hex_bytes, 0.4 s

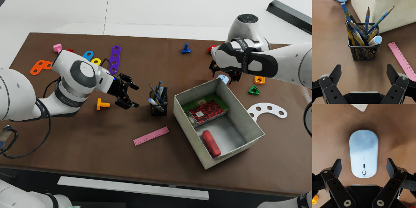R 304 806 613, 0 100 -1, -83 0 56, 83. L -92 740 471, 71 71 1, 3 -2 -100, 87. Camera 847, -2 86 51, 100 2 0

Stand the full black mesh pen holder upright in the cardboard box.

7FD7FC7FD8008008000EB81D80389382E77B817001
